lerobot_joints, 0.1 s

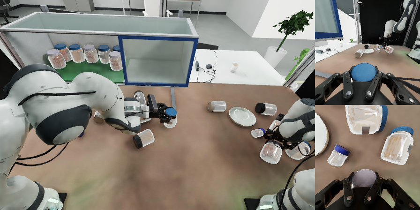R joints 0 -3 -25 -165 -27 163 41, 318 -668 56, -3 -12 -99, -65 -75 11, 73. L joints -72 40 30 -113 -143 120 145, 473 -73 145, 22 -95 -24, -97 -22 1, 70. Camera -144 34 822, 71 -1 -71, 2 -100 3
{"right_j1.pos": 0.4, "right_j2.pos": -2.9, "right_j3.pos": -25.2, "right_j4.pos": -165.2, "right_j5.pos": -26.5, "right_j6.pos": 162.6, "right_j7.pos": 40.6, "right_grip.pos": 83, "left_j1.pos": -72.4, "left_j2.pos": 39.8, "left_j3.pos": 30.2, "left_j4.pos": -113.2, "left_j5.pos": -142.8, "left_j6.pos": 119.8, "left_j7.pos": 145.0, "left_grip.pos": 80}

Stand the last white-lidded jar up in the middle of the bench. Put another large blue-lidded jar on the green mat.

{"right_j1.pos": -7.4, "right_j2.pos": -11.7, "right_j3.pos": -21.0, "right_j4.pos": -171.4, "right_j5.pos": -46.5, "right_j6.pos": 167.0, "right_j7.pos": 57.1, "right_grip.pos": 71, "left_j1.pos": -70.4, "left_j2.pos": 32.9, "left_j3.pos": 31.2, "left_j4.pos": -121.5, "left_j5.pos": -142.2, "left_j6.pos": 112.8, "left_j7.pos": 145.1, "left_grip.pos": 69}
